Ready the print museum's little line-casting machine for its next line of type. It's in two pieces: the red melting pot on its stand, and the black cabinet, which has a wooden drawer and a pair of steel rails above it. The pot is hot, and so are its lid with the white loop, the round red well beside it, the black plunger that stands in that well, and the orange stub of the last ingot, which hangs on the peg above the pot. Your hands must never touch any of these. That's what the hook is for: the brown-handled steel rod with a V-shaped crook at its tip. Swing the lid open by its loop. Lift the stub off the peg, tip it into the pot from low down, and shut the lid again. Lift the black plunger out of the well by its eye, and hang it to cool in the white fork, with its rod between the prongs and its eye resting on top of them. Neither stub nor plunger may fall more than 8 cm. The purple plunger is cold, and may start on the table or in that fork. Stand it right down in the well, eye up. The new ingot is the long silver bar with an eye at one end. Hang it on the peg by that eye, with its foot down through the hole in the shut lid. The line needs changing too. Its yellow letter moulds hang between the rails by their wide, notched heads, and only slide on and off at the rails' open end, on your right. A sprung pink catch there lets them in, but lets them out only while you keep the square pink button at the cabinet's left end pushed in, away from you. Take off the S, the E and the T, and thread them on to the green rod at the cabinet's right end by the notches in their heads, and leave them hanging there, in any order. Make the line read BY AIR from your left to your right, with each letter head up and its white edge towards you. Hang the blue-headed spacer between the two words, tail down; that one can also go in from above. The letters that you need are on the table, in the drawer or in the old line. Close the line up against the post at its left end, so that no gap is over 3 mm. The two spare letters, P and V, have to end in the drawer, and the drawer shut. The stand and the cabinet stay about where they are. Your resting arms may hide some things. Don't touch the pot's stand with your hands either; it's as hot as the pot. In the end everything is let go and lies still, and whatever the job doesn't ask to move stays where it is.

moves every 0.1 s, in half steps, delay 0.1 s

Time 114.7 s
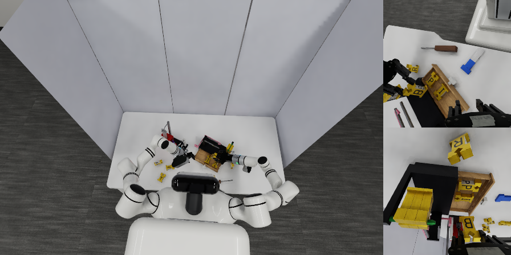C561 R538835380430563535459505409036e606759305 L496840373545589504414544474037e422766332

R550488539474520456490 L376542447526544531500
R536486531486516466490 L377542446521546532500
R525482533497508478490e493458535 L374542447519546533500
R515490518499504489490e496488511 L384538450517544531500e453496449
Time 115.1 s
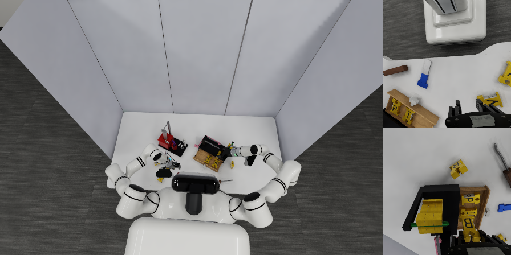C561 R545835384452583527449498414036e608742320 L472849362526596508404525512037e409765324

R507498504 L391534452514542530500e458498447
L410528459508532526500
R503498503 L426522468506526521500
R503498503 L454514479505518512500
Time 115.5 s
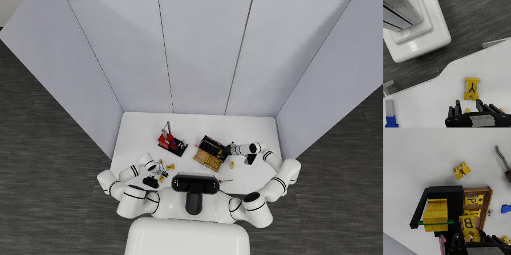C561 R546834385454585527448499415036e608741321 L452855354510599511408505540037e402763316

R503498503 L469510486502510507500
L487504494501506504500
L492500498
hold
